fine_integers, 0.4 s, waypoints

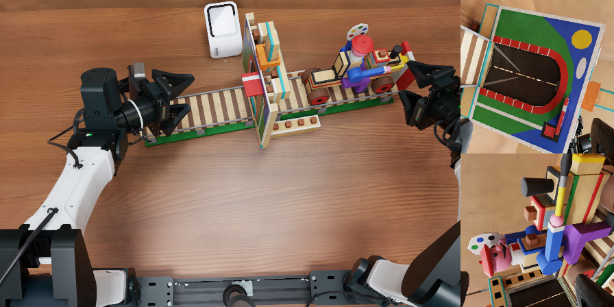R 389 -337 230, 84 40 -37, -36 -11 -93, 69. L 378 103 211, 50 -80 -33, 31 -19 93, 79. Camera 22 33 910, 31 -2 -95, -3 -100 1
38932,-33704,23016,-16814,11246,-6998,6942,37769,10314,21149,17895,6732,2647,7912

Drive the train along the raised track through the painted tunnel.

38938,-33504,23016,-16900,11103,-6922,6972,38168,10301,22149,17873,6336,2890,8046
